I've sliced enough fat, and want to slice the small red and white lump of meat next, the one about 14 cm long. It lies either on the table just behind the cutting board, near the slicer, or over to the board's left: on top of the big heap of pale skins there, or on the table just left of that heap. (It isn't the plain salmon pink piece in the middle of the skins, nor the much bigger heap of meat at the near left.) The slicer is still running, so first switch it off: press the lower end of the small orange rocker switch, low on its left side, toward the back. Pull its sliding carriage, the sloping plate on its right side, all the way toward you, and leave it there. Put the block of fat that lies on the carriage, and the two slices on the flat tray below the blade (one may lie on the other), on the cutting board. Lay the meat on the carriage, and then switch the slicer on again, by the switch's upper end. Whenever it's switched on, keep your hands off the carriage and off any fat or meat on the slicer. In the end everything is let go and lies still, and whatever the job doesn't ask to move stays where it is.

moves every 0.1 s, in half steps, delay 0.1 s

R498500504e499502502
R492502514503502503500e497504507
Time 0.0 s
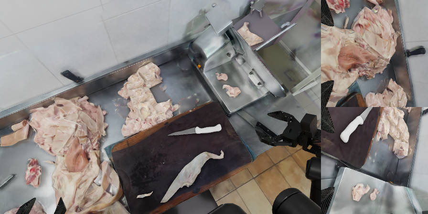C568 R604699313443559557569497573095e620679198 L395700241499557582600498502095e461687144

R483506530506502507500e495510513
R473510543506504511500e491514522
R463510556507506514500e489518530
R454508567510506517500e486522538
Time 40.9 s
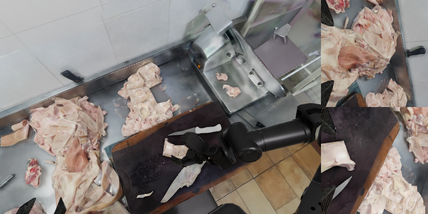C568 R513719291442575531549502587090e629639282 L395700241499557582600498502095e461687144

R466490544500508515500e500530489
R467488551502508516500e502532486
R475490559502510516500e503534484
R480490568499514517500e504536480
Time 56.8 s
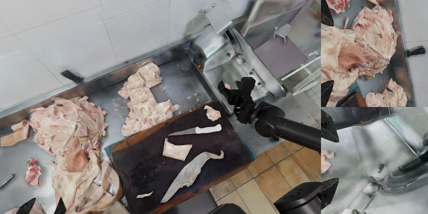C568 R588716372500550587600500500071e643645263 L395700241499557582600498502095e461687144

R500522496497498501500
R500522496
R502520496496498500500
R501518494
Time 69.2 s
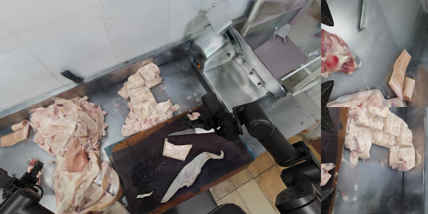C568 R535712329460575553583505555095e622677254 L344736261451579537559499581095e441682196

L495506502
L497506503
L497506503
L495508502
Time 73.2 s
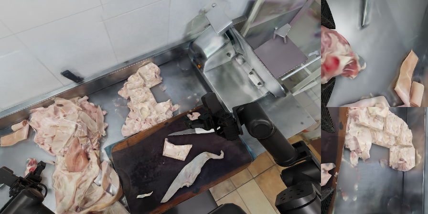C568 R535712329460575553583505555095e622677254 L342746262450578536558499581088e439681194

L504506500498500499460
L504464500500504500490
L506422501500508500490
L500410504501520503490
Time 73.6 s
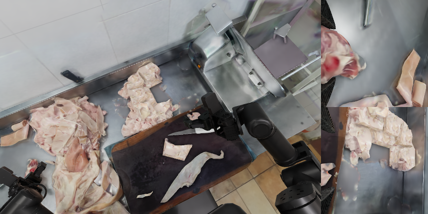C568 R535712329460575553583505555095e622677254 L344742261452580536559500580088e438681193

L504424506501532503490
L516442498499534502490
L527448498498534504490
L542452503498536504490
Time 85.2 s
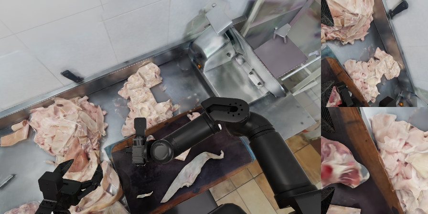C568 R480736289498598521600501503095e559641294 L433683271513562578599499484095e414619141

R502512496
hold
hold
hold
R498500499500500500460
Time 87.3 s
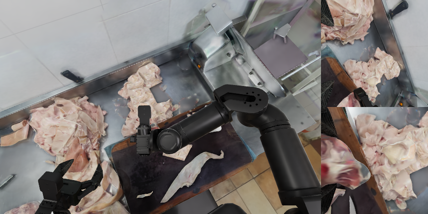C568 R487715303499595531600500504084e568627299 L433683271513562578599499484095e414619141

R537422596519500502490
R538424594519502502490
R538422594519502502490e545432502
R539424593519502502490e544430499
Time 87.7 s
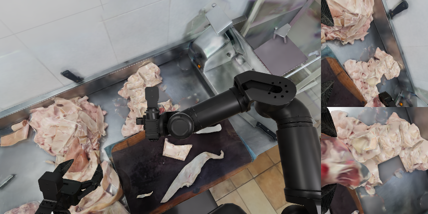C568 R495701321498591542600500504084e577616300 L433683271513562578599499484095e414619141

R537418596521502502490
R536420594518502503490
R539422593518502503490
R538422594519502502490
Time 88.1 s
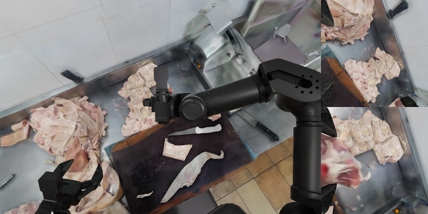C568 R501688336497585552600500505084e585606300 L433683271513562578599499484095e414619141

R539422593519502502490e532452485
R542420590518504503490e535452484
R548416588517504501490
R550414582516502503490
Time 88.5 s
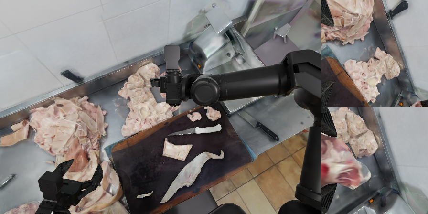C568 R510672356497578563600500504084e593598297 L433683271513562578599499484095e414619141

R555412575514502502490
R565412567512504503490
R567408561510502502490
R573408553508502501490
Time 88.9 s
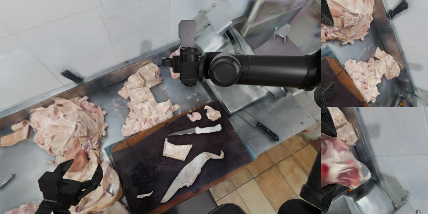C568 R520658367497573568600500505084e601594294 L433683271513562578599499484095e414619141

R576406547507504503490
R577406539507504505490
R578406537505502504490
R578406535
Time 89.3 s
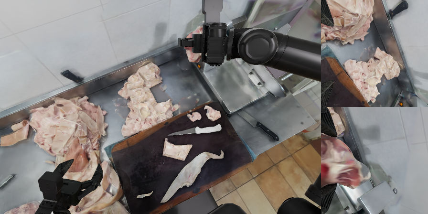C568 R537640376497571570600500505084e611590289 L433683271513562578599499484095e414619141

R580404536506504502490
R577404535507504503490
R577404535507502505490
R578404535505502504490
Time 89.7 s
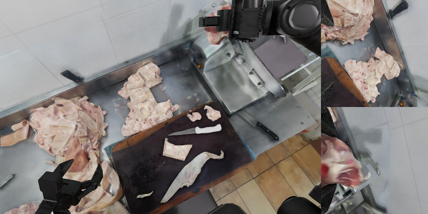C568 R550625382497570571600500504084e616587285 L433683271513562578599499484095e414619141

R578404535506502502490
R545436521506502502490
R510470507
R496492500
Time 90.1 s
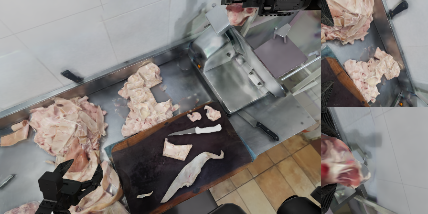C568 R563612387497568573600501503084e617584283 L433683271513562578599499484095e414619141

R496494500
R498494499
R498496499
R498496499
hold
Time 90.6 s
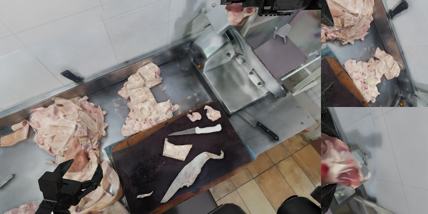C568 R562612387497568573600501504084e617584283 L433683271513562578599499484095e414619141

hold
hold
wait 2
R501500503e499502502
R501498509503500499490e498504506
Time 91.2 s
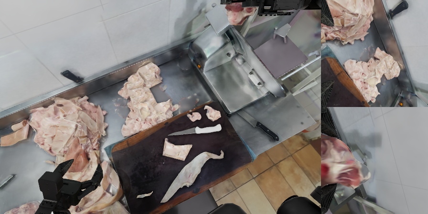C568 R562611387496568573600501504084e617584283 L433683271513562578599499484095e414619141

R501500518504502500490e494508508
R499500523504502500490e490514513
R500502530505502498490e486520518
R501506538507502499490e484526522
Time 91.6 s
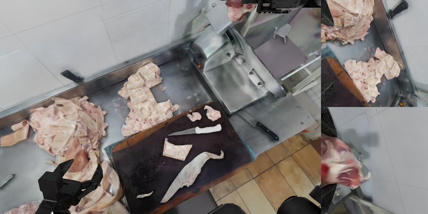C568 R563609392498564577600500502084e615587285 L433683271513562578599499484095e414619141

R505512544506504501490e483530525
R513518547506506501490e482536527
R520528550504508500490e480542526
R529540549502512501490e480546526
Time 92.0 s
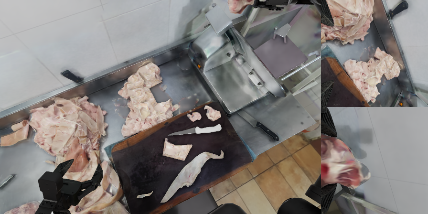C568 R566610401502560580600500498084e613592289 L433683271513562578599499484095e414619141

R544554551499514502490e483550525
R557566550498516504490e486556522
R570582545497520503490e490560519
R584600538493522501490e491562516
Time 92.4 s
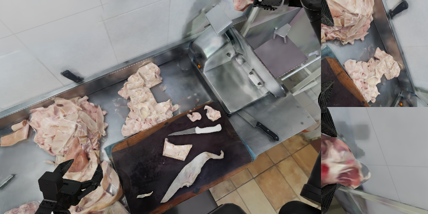C568 R577618411511558581599501486084e610602293 L433683271513562578599499484095e414619141

R596614530489524500490e492564514
R605628519485524500490e496564509
R611640506483526499490e499564506
R619646490483528499490e504564500
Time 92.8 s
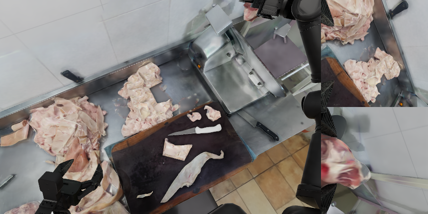C568 R602642417527563572594498466084e609616296 L433683271513562578599499484095e414619141

R620650477481526498490e508564497
R621648465479526498490e507558494
R614644453477524497490e508554492
R601634445478522495490e508548491
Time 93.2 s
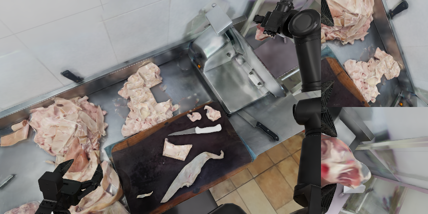C568 R625666412540570559587492451085e611626295 L433683271513562578599499484095e414619141

R591620443482520497490e511544489
R580602445484516497490e511538489
R567584450486514498490e508528491
R545562460488510497490e505520493
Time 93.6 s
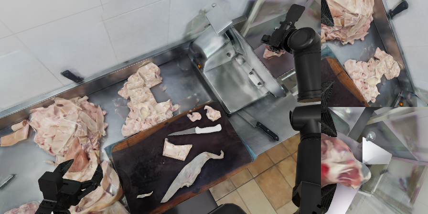C568 R645689400550575543578482440085e613634293 L433683271513562578599499484095e414619141

R524536475492504499490e502514496
R508518491e501506498
R497508497
R496502498
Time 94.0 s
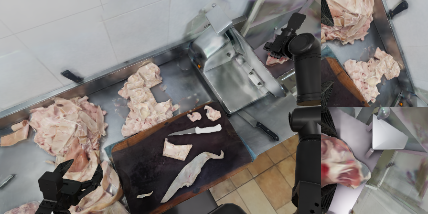C568 R648693398551576540577480439085e613635292 L433683271513562578599499484095e414619141

hold
R503502499
R503502499
hold
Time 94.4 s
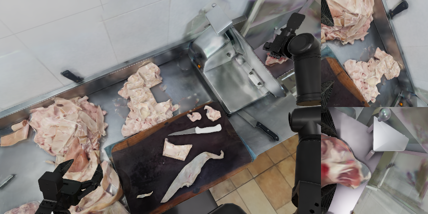C568 R648694398551576540577480439085e613635292 L433683271513562578599499484095e414619141

hold
hold
R500502500500500500514
R500500500500500500510
R500500500500500500508
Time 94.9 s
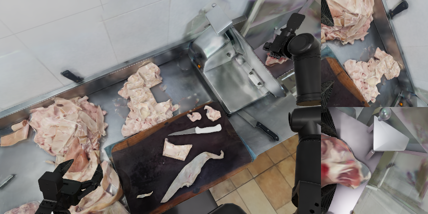C568 R648694397551576540577480439087e613635292 L433683271513562578599499484095e414619141

R500500500500500500505
hold
hold
hold
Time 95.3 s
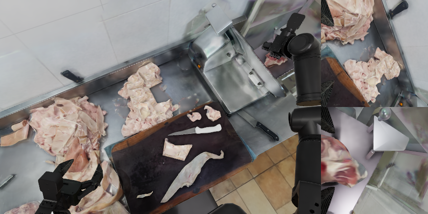C568 R648694398551576540577480439094e613636292 L433683271513562578599499484095e414619141

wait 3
R478460491
R458420480
R443410491509488510500
R436422497512478518500
R444436498511476520500
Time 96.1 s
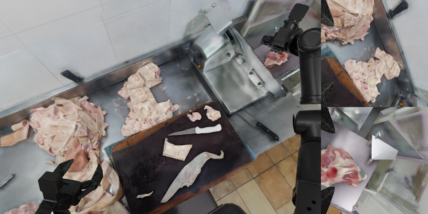C568 R637679395545578544581485443094e617637290 L433683271513562578599499484095e414619141

R445444503510474522500
R445446503510474524500
R443442502510474524500
R433436500511474524500
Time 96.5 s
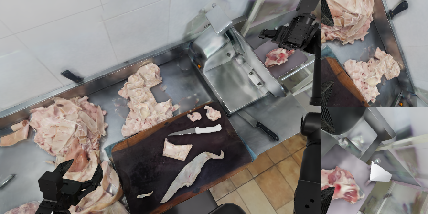C568 R624668395522580556592503460094e621636288 L433683271513562578599499484095e414619141

R425430498512476523500
R419428492511478520500
R414428487509480519500e510480498
R409432485506482516500e510480498
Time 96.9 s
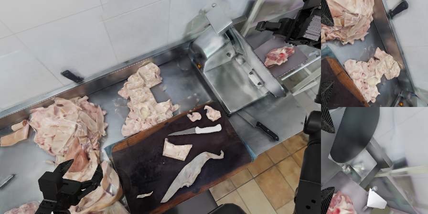C568 R607654394498577564595521478094e622634288 L433683271513562578599499484095e414619141

R424436481506488507500
R415434479505488509500
R405434477505488509500
R405434477505488509500e498478506
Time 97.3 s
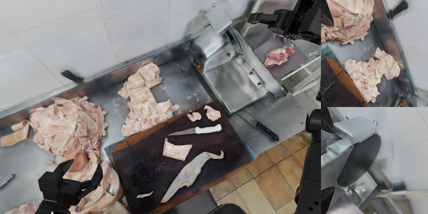C568 R590640390486574566595529487094e622631289 L433683271513562578599499484095e414619141

R404434476504486510500e501472503
R421434477506490507500
R414430477506490507500
R439460485502492505500
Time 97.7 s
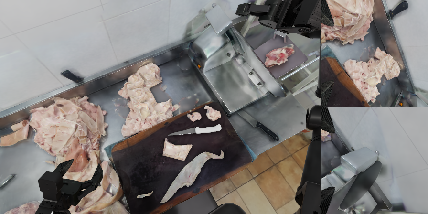C568 R572627385476571567593536496094e620628290 L433683271513562578599499484095e414619141

R476486496e503488499
Re513492495
R506500501
hold
